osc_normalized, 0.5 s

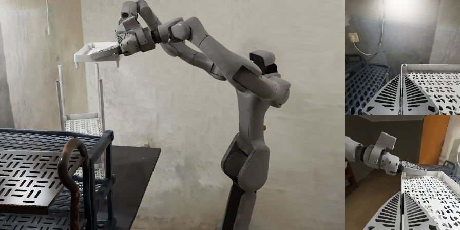R 340 -113 639, 36 85 -37, 92 -39 0, 3. L 481 -17 640, 88 -37 -30, -38 -92 0, 3. Base. Camera 802 1556 969, -36 -87 -34, -92 38 0

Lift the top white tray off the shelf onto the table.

[0.000, 0.000, 0.000, 0.000, 0.000, 0.000, 1.00, 0.000, 0.000, 0.000, 0.000, 0.000, 0.000, 1.00, -0.109, 0.114, -0.079]
